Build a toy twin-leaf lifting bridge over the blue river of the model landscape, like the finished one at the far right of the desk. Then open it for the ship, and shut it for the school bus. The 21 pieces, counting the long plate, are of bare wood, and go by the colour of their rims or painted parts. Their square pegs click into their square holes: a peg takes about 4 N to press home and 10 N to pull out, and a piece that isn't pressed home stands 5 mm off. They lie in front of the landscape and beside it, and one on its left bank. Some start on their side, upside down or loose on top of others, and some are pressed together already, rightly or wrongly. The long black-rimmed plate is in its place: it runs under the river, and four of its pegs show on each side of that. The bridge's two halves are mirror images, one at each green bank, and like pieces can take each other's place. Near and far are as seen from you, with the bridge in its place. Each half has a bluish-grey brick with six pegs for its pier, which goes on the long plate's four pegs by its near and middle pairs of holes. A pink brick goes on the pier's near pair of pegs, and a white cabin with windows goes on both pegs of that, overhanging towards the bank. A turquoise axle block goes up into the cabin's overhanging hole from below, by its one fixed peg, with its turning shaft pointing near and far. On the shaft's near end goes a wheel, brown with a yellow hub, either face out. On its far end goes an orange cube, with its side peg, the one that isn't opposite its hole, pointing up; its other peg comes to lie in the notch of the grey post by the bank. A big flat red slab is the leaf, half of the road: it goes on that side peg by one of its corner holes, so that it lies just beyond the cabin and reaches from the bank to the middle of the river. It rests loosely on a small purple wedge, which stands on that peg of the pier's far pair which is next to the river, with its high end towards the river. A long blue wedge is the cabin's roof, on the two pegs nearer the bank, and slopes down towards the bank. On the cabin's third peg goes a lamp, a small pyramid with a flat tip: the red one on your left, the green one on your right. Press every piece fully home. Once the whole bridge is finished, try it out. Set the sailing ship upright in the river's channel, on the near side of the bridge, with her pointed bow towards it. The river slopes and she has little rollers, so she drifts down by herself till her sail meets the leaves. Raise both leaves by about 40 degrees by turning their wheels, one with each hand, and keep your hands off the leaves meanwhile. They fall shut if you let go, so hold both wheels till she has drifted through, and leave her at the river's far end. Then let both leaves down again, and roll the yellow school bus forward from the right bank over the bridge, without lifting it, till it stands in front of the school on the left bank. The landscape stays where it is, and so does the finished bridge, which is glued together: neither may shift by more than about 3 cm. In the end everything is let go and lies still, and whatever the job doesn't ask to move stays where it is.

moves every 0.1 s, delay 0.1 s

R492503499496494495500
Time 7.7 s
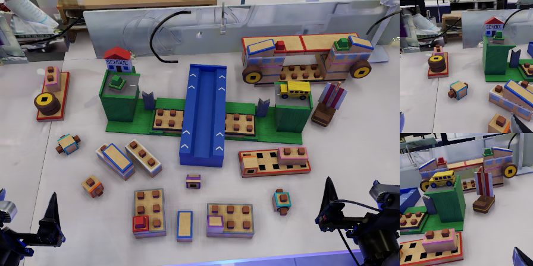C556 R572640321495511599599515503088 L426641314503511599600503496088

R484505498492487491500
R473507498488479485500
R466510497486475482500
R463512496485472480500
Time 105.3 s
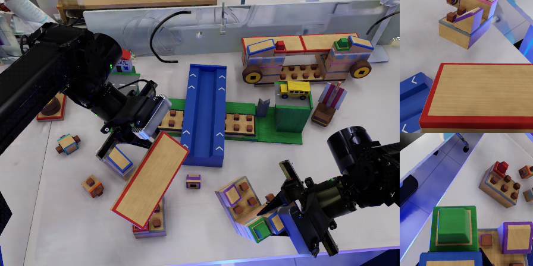C556 R528643300423562485448452571031 L486633332568569475452516414013

R466492492518478504490 L531483471497509502490
R472493494515482503490 L528497475497506502490
R477493496512485503490 L525510480498504502490
R487494500507492503490 L520515488
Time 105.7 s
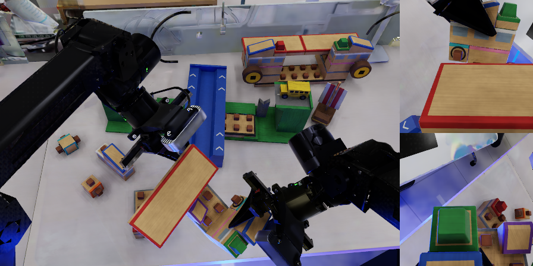C556 R516642295427564476433440543031 L500630321563569463441511420013

R493495502504497503490 L516514493
R497496503502499502490 L508507497
R497495503502499503490 L502501501
R497495502502499503490 L499499503
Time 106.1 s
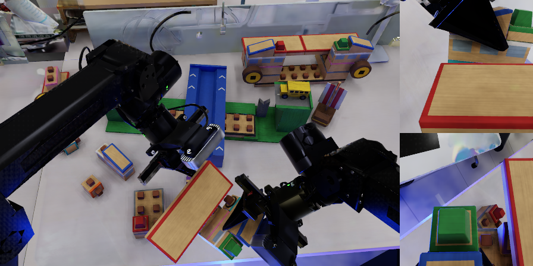C556 R515642295428564475432439540031 L505634319563569463441511420013

R496495502502499503490 L499499502
R496495502 L499499502
R497496501 L499500501
R498497500 L499500501
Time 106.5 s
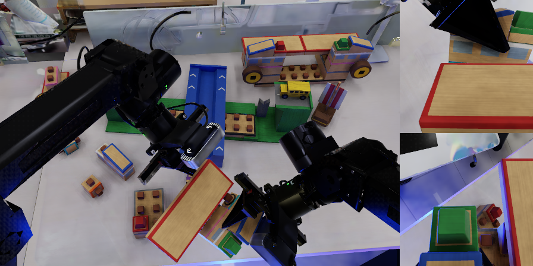C556 R515641296427564476433437539031 L505634319563569464442512420013

R499498499 L499500501
hold
hold
hold
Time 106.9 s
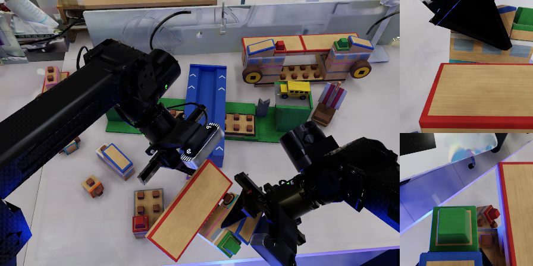C556 R514640296426563476433437539031 L504634319563569465442512420013

hold
L503501497502502499490
L506502494505505498490
L507504494504504498490
L506505496502502499490
L504504498
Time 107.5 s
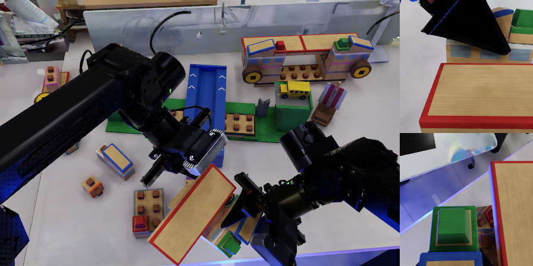C556 R514640296426563476433437539031 L506635318562570465439515422013

L503503498
L503504498
L503505498
L503504498
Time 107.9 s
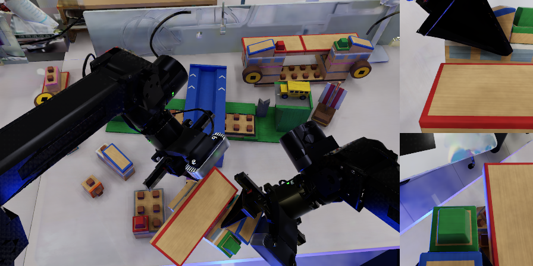C556 R514640296426563476433437539031 L507636317562570465439516422013

L502502499
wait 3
L501501499
L502500499
R499499501 L502501498
